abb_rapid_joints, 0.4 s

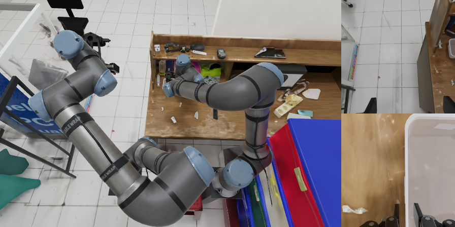R joints -54 -117 -101 -47 87 -51, 589 -21 49, 10 0 -100, 99 -5 10, 23. L joints -44 -53 -109 -85 71 41, 374 336 441, 50 3 -87, 1 -100 -3, 87. Camera -191 44 1034, 52 -1 -86, 2 -100 2
T_ROB_R: MoveAbsJ [-53.5,-117.3,-101.2,-47.1,86.5,-51.1], vmax, fine, tool0;
T_ROB_R: g_MoveTo 22.7;
T_ROB_L: MoveAbsJ [-43.8,-52.9,-109.4,-84.8,70.6,41.4], vmax, fine, tool0;
T_ROB_L: g_MoveTo 87.1;

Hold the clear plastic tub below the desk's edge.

T_ROB_R: MoveAbsJ [-53.7,-117.4,-101.2,-47.1,86.5,-51.1], vmax, fine, tool0;
T_ROB_R: g_MoveTo 0.0;
